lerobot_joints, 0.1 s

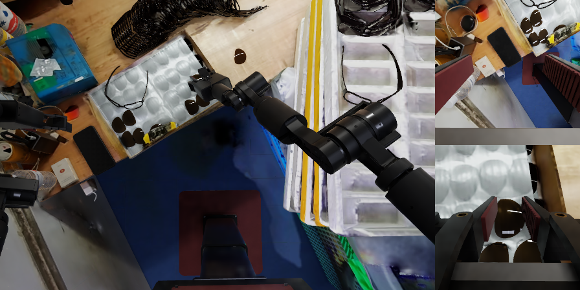R joints -18 105 101 19 -5 10 11, 596 82 35, 47 30 -83, 45 -89 -7, 34. L joints 50 73 -97 -114 -49 143 -49, 372 453 308, 0 -3 -100, -3 -100 3, 86. Camera 225 29 1141, 11 -1 -99, -2 -100 1
{"right_j1.pos": -17.5, "right_j2.pos": 104.7, "right_j3.pos": 101.0, "right_j4.pos": 18.6, "right_j5.pos": -4.5, "right_j6.pos": 10.5, "right_j7.pos": 10.8, "right_grip.pos": 40, "left_j1.pos": 50.3, "left_j2.pos": 72.6, "left_j3.pos": -96.6, "left_j4.pos": -114.0, "left_j5.pos": -48.9, "left_j6.pos": 142.5, "left_j7.pos": -49.1, "left_grip.pos": 100}

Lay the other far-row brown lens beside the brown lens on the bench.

{"right_j1.pos": -17.5, "right_j2.pos": 104.7, "right_j3.pos": 101.0, "right_j4.pos": 18.6, "right_j5.pos": -4.5, "right_j6.pos": 10.5, "right_j7.pos": 10.8, "right_grip.pos": 53, "left_j1.pos": 50.3, "left_j2.pos": 72.6, "left_j3.pos": -96.6, "left_j4.pos": -114.0, "left_j5.pos": -48.9, "left_j6.pos": 142.5, "left_j7.pos": -49.1, "left_grip.pos": 100}
